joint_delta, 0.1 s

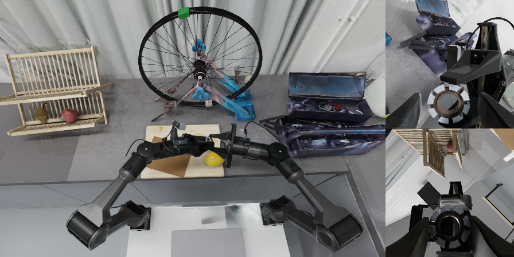R joints 24 60 -45 89 46 39, 200 -21 252, 32 94 -15, -71 13 -70, 39. L joints -33 65 -54 -77 42 43, 200 -6 254, 26 -94 -24, -69 -35 64, 54. Camera -125 47 904, 51 0 -86, -3 -100 -2

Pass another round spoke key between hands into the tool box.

R500500500500500500461 L509496502503511498499
